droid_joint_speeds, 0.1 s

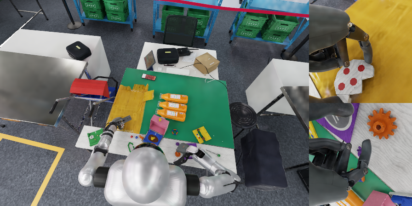R joints -22 -49 57 -104 51 25 -8, 273 -244 53, 0 2 -100, 49 87 2, 36, tips 16 98 123, 8 134 140, -4 97 79, -24 102 82, -45 98 76. L joints -35 11 -15 -44 -39 -17 10, 502 291 16, 8 -30 -95, -100 -6 -7, 57, tips -5 -84 132, -7 -145 145, -11 -95 78, -31 -98 78, -52 -94 71. Camera -85 -23 1341, 54 2 -84, 8 -100 3

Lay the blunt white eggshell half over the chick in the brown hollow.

[0.00, 0.00, 0.00, 0.00, 0.00, 0.00, 0.00, 0.63, 0.000, 0.000, 0.000, 0.000, 0.000, 0.000, 0.000, 0.000, 0.000, 0.000, 0.000, 0.000, 0.000, 0.000, 0.000, 0.17, 0.08, 0.07, -0.68, 0.12, -0.38, 0.39, 0.87, 0.000, 0.000, 0.000, 0.000, 0.000, 0.000, 0.000, 0.000, 0.000, 0.000, 0.000, 0.000, 0.000, 0.000, 0.000]
